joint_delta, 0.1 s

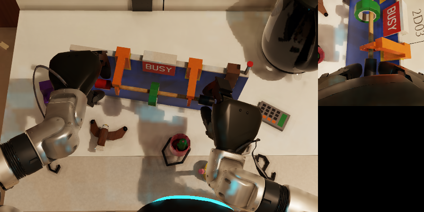R joints -42 -36 61 -27 18 71 -72, 341 -47 175, 63 49 -60, 71 -4 71, 23, tips -30 68 126, -26 99 122, -56 44 54. L joints -52 68 -57 -22 -15 54 13, 355 156 175, 21 -26 -94, 97 -7 24, 23, tips 7 70 130, 3 99 133, 43 41 59. Camera 16 30 871, 40 2 -92, 10 -100 2

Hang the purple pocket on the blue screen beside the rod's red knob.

R508484488460507524499507t500500500i500499500 L490514509487493508486507i500499500m500500500
